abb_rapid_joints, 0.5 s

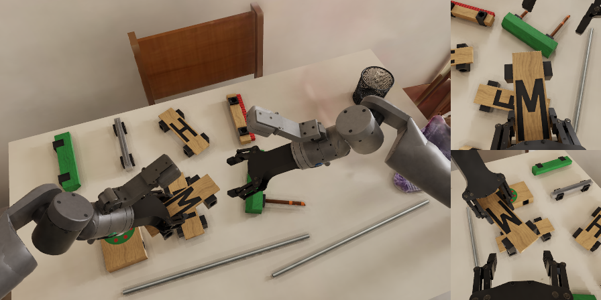R joints 35 61 -42 -107 44 32 45, 420 -102 190, 24 79 -57, 95 -32 -4, 66. L joints -85 50 101 -108 -71 35 -16, 418 26 135, 21 -63 -75, -95 -31 0, 46. Camera 121 20 811, 50 -18 -85, -33 -94 0
T_ROB_R: MoveAbsJ [34.7,60.6,-41.5,-106.8,44.0,32.4,44.7], vmax, fine, tool0;
T_ROB_R: g_MoveTo 66.0;
T_ROB_L: MoveAbsJ [-85.4,50.4,101.0,-107.7,-71.4,34.6,-15.6], vmax, fine, tool0;
T_ROB_L: g_MoveTo 46.0;

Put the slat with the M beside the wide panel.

T_ROB_R: MoveAbsJ [30.1,65.8,-38.4,-113.3,53.7,39.2,29.2], vmax, fine, tool0;
T_ROB_R: g_MoveTo 65.9;
T_ROB_L: MoveAbsJ [-80.1,52.4,98.0,-113.3,-83.4,36.3,5.5], vmax, fine, tool0;
T_ROB_L: g_MoveTo 0.2;
